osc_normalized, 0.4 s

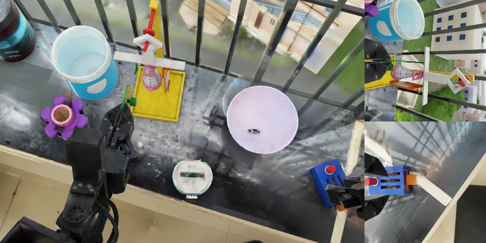R 211 -301 67, 25 5 -97, -11 99 2, 30. L 423 92 179, 81 -32 -49, -36 -93 1, 3. Camera 174 34 891, 28 -6 -96, -21 -98 0

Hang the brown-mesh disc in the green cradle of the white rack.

[-0.009, -0.027, -0.005, -0.009, -0.008, 0.019, 0.41, 0.000, 0.000, 0.000, 0.000, 0.000, 0.000, 1.00]
